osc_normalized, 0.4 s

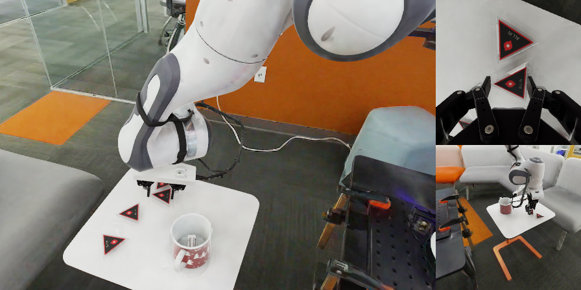R 651 -35 25, 13 7 -99, -89 -44 -15, 61. Camera 312 412 632, 29 -73 -61, -91 -40 5

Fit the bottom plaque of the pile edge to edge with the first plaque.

[0.002, 0.000, 0.001, 0.000, 0.000, 0.000, 0.52]
